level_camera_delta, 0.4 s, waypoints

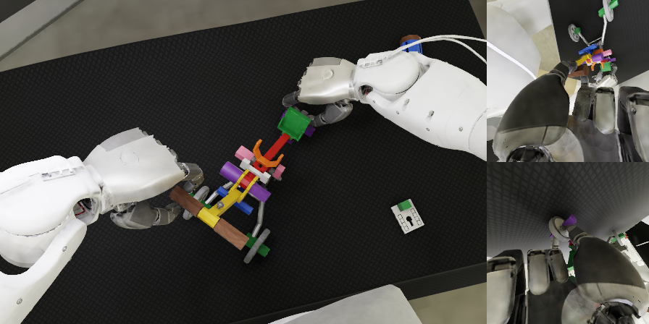R 118 892 332, -22 97 -13, 80 10 -60, 11, tips -39 -87 192, -37 -105 193, -20 -77 100, 0 -78 94, 18 -84 82. L -85 646 119, 27 96 -8, 50 -7 87, 16, tips -41 84 191, -41 109 192, -22 77 101, -3 78 96, 16 84 85. Camera 940, 0 97 26, 100 0 0

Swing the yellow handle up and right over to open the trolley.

R500500500500500500489t500500500r500500500l500500500 L496505496500500500484t500500500r500500500
